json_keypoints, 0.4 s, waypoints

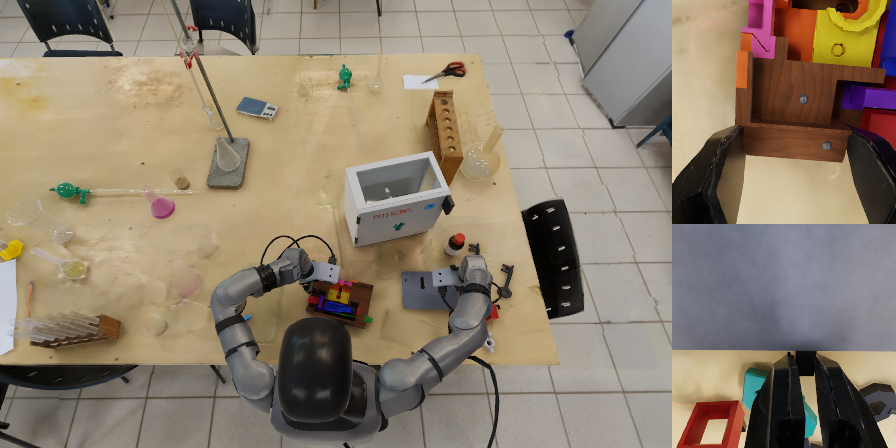R 276 -379 25, -2 -13 -99, 100 -5 -1, 10. L 288 41 37, -4 -27 -96, -99 16 0, 53. Camera -12 -25 1024, 44 1 -90, 0 -100 -1
{"right": {"points": [277.9, -363.0, 143.5, 261.2, -378.3, 24.7, 290.9, -379.7, 24.4]}, "left": {"points": [292.9, 73.5, 152.1, 251.5, 47.2, 36.6, 324.0, 35.6, 36.6]}}

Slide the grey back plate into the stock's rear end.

{"right": {"points": [239.4, -323.3, 167.4, 228.0, -327.1, 47.6, 247.9, -329.6, 47.5]}, "left": {"points": [293.0, 73.4, 152.2, 258.1, 46.0, 36.7, 317.5, 36.5, 36.7]}}
